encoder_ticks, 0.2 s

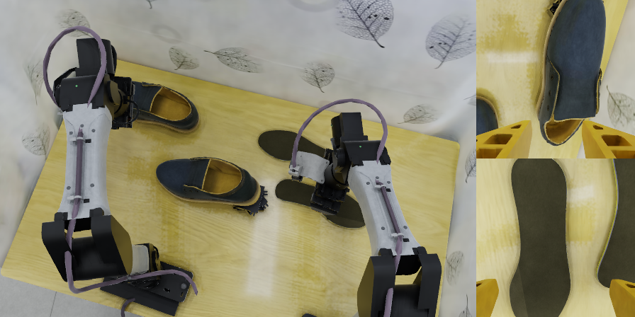R joints 21 104 77 -61 -7 -70, 309 -87 81, -2 13 -99, 100 2 -2, 79. L joints 26 88 80 -63 1 -80, 307 375 187, 30 13 -95, 91 25 32, 35. Camera 29 23 1051, 27 9 -96, 32 -95 0
2286,3237,2927,1353,1969,1256,79,2338,3045,2958,1326,2056,1133,35

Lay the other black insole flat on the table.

2298,3211,2889,1368,1969,1266,80,2338,3045,2958,1326,2056,1133,36
